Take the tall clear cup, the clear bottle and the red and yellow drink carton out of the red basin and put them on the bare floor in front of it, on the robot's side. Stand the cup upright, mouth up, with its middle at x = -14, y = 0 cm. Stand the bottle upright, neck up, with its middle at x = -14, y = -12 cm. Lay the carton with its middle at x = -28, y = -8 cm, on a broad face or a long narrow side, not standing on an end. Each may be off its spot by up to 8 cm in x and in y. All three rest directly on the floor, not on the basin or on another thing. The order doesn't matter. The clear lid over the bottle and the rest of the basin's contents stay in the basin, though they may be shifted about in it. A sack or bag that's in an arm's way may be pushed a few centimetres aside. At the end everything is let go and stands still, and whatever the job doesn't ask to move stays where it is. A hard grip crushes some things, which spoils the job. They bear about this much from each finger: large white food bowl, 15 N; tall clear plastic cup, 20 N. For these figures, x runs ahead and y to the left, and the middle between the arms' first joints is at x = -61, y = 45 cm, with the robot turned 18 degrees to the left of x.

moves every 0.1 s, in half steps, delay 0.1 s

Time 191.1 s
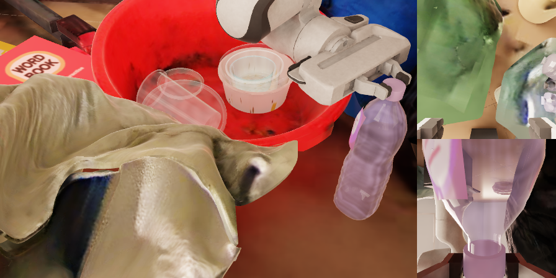C542 R570623415564499423577502564033e561532392 L400581180498600504551498586078e501499119

R505506503
R505502503
R505498503
R505496503
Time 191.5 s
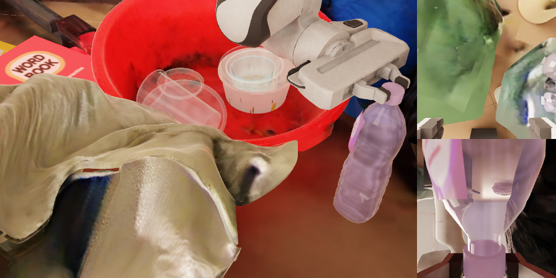C542 R570624415564499424576502564033e560533392 L400581180498600504551498586078e501499119

R505496503
R505496503
R505496503
R504496502
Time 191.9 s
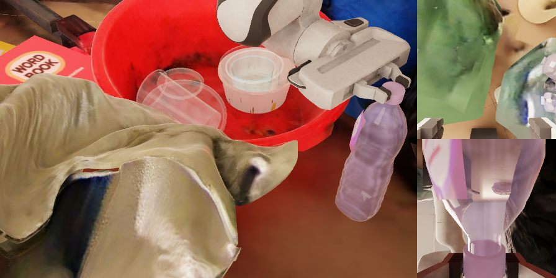C542 R570624415564499423577500564033e560533392 L400581180498600504551498586078e501499119

hold
hold
hold
hold
hold
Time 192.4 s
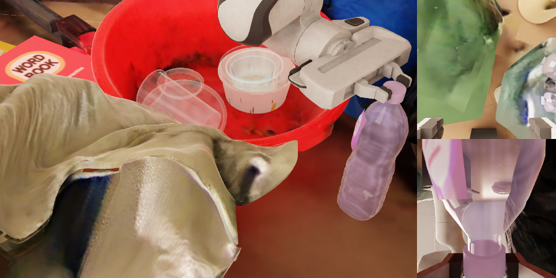C542 R570623415564499423577499564033e560533392 L400581180498600504551498586078e501499119

hold
hold
hold
R502500501498500499525
R502500501498500499525
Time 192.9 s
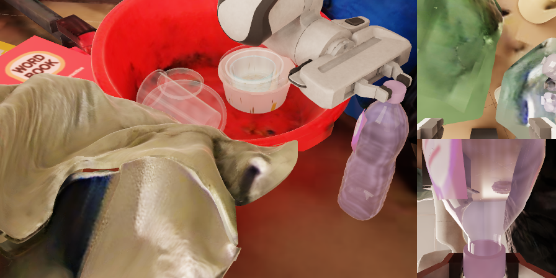C542 R570623415564498423577499564042e560533392 L400581180498600504551498586078e501499119

R502502501500500500515
hold
hold
hold
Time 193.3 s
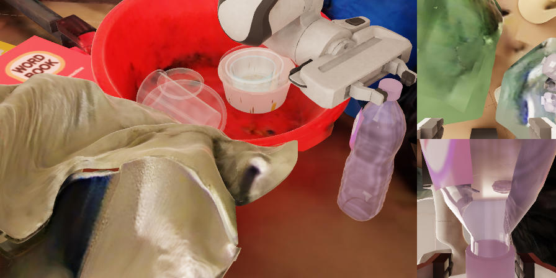C542 R570623415564498423577499564057e561533392 L400581180498600504551498586078e501499119

hold
hold
R480492521
R462482543
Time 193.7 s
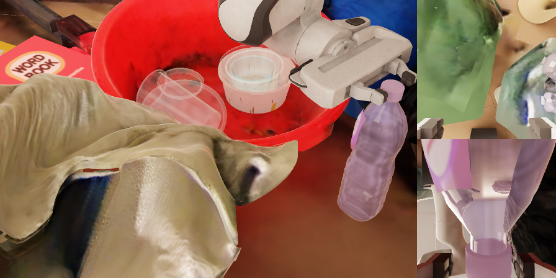C542 R570623416564498423577499564057e560534393 L400581180498600504551498586078e501499119

R443464558509498509510
R429452567519498516510
R422448563524498524516
R420446555527496530512
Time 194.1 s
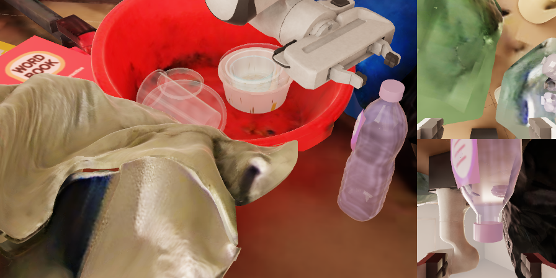C542 R562619425564508424576498565071e560534393 L400581180498600504551498586078e501499119

R434452536521498529506
R428468530518494534500
R423484528516490540500
R435492521512490533500
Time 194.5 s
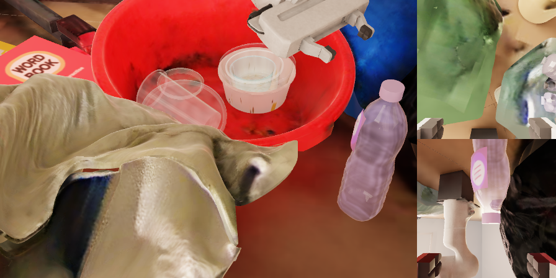C542 R552615433564525428574501567078e559532391 L400581180498600504551498586078e501499119

R428500521510486537500
R423506523509484539500
R432506519507486535500
R425506522508484538500
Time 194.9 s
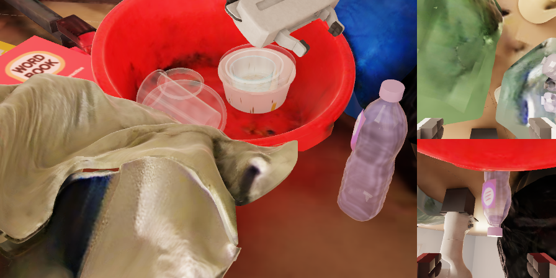C542 R542617437565539435568509573078e558532390 L400581180498600504551498586078e501499119

R418510528508482540500
R427508523507486535500
R422510525508484538500
R416514527507482539500
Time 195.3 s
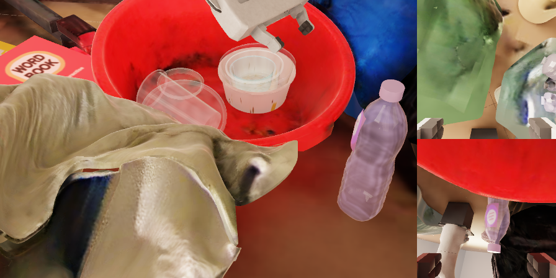C542 R532618441562553442560515578078e556532389 L400581180498600504551498586078e501499119

R427514523507484535500
R422514525507484535500
R416518528508482538500
R425516524505484534500
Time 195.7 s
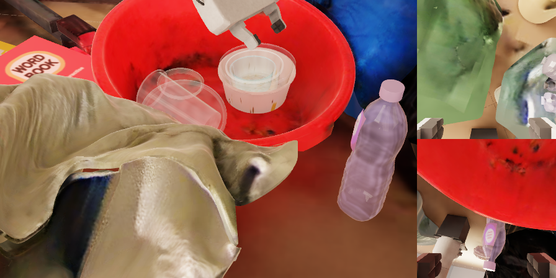C542 R522621446556566451550520584078e555532389 L400581180498600504551498586078e501499119

R418518528507482535500
R413520529507480539500
R422516525505482534500
R419516526507482535500
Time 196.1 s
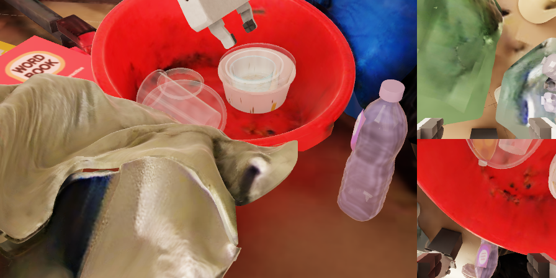C542 R512624451548577459539523589078e554533389 L400581180498600504551498586078e501499119

R413518529508480538500
R422516525505482534500
R418518528505480534500
R414522532508478538500
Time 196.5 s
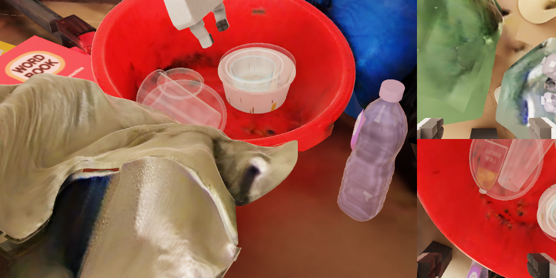C542 R502626456539586466527524593078e553535390 L400581180498600504551498586078e501499119

R425520527506482532500
R425530529508480533500
R424538533507476535500
R433534529507478530500
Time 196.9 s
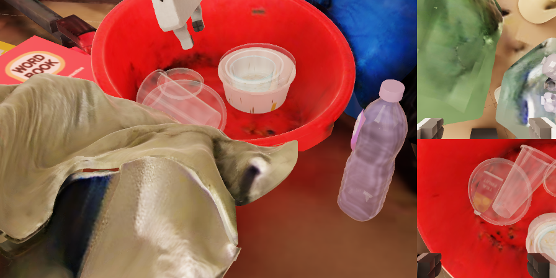C542 R492631461528593474515522596078e552539391 L400581180498600504551498586078e501499119

R434544531507474530500
R434550536509472530500
R442548533510474528500
R443554536511472526500
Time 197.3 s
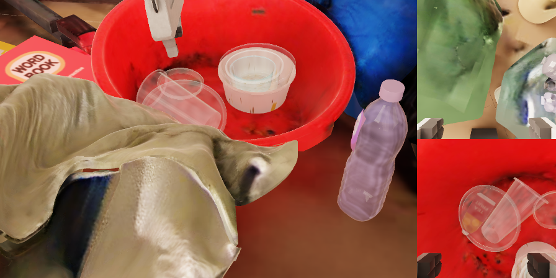C542 R484639466517597481501519598078e551544393 L400581180498600504551498586078e501499119

R447556538512470524500
R449554539513470523500
R460538529511476517500
R464530526511478514500
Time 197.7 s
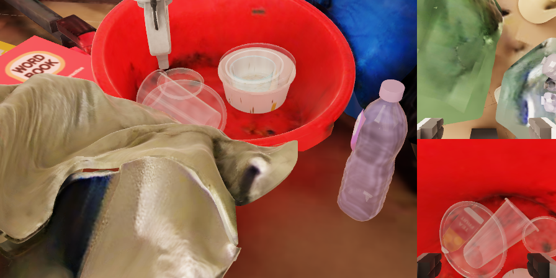C542 R478647470508599487489514598078e550551395 L400581180498600504551498586078e501499119

R468524524509480514500
R468520524510480512500
R469518520510482512500
R470516518509484509500
